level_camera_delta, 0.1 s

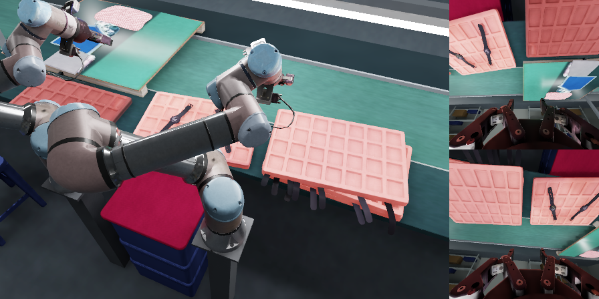R 152 665 854, 19 71 68, -97 2 26, 64. L -442 661 1077, 28 69 67, -92 -1 40, 65. Camera 1028, 0 76 65, 100 0 0

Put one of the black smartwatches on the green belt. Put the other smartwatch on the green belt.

R442595542467482501501 L574582479474506513499
